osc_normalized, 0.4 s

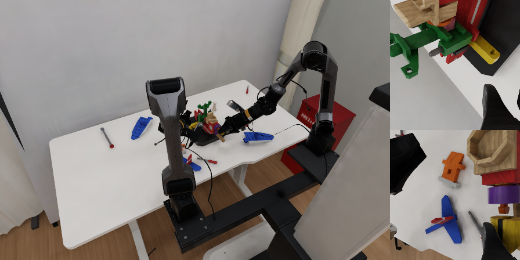R 240 -5 115, 32 67 -66, 4 -71 -70, 26. L 335 130 132, 57 -56 -60, -20 62 -76, 25. Camera -392 449 840, 66 -33 -68, -45 -89 0

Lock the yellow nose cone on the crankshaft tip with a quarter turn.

[0.000, 0.000, 0.000, 0.000, 0.000, 0.000, 0.71, -0.383, -0.357, -0.155, -0.194, 0.182, -0.529, 0.50]
